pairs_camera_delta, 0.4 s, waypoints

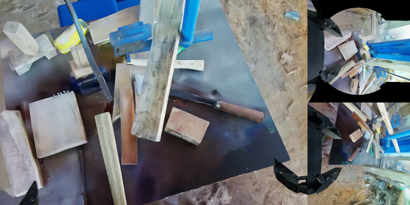R 328 109 663, -30 -35 89, 91 -37 16, 107. L -304 158 613, 15 -54 83, 98 17 -7, 108. Camera 817, 0 -36 -93

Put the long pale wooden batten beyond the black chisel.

R: position x=-84 y=-3 z=+37 rotation rx=-12.7 ry=+3.5 rz=-13.4 grip=-10
